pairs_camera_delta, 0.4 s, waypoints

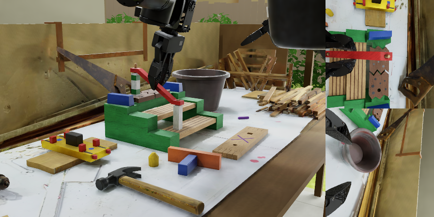R 311 -253 1470, -79 51 33, 25 -22 94, 92. L -18 -68 1092, -25 88 40, 59 -19 79, 20. Camera 351, 0 -97 -23

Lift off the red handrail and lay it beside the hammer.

L: position x=-3 y=-35 z=-19 rotation rx=+0.1 ry=+0.6 rz=-0.4 grip=-16
